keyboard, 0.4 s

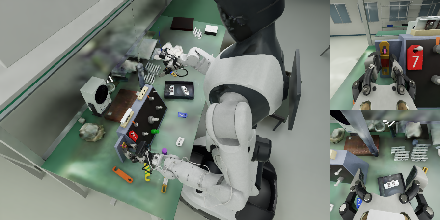R -27 787 952, -80 56 19, 25 3 97, 120. L -198 849 420, -93 -12 35, 35 0 94, 24. Camera 995, 0 79 62, 100 0 0

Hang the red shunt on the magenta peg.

L> a7 f2 w3 x24
